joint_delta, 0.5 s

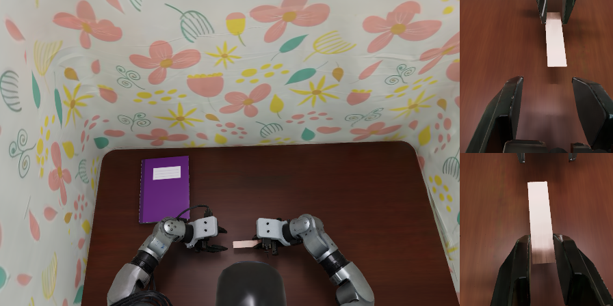R joints -52 -35 34 8 10 23 68, 277 -16 56, -5 73 -68, 100 3 -4, 17. L joints -50 59 -47 12 -37 5 -60, 279 74 62, 3 -83 -56, -100 -5 2, 41. Camera -48 32 1135, 49 3 -87, 3 -100 -1

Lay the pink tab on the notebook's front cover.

R494502494498500491499486 L499501500496500502502499
